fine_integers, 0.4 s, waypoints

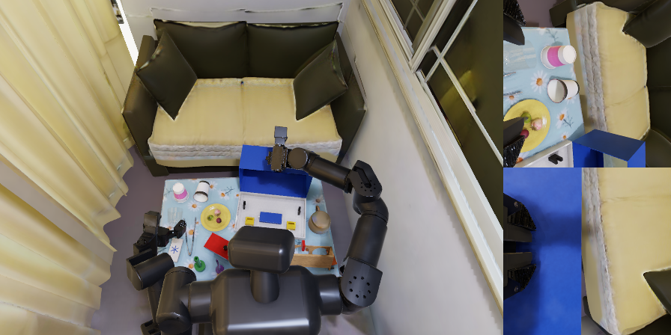R 629 -112 257, 54 -9 -84, -16 -99 0, 13. L 376 338 244, 80 -20 -57, -25 -97 0, 82. Camera -143 45 1392, 54 -3 -84, -5 -100 1
62937,-11226,25658,29625,-2375,8744,1310,37586,33828,24372,26651,-3340,13948,8240

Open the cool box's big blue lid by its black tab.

64274,-11280,25427,29645,-2328,8740,764,37586,33828,24372,26651,-3340,13948,8240
